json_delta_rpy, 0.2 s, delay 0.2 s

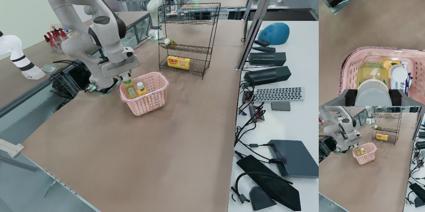R 375 -105 249, 0 2 -100, 62 79 2, 37. Camera 855 -548 655, -36 56 -75, 90 42 -12

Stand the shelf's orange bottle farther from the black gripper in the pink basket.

{"arm": {"position": {"x": 0.7, "y": 0.0, "z": -15.8}, "grip": 0.43}}
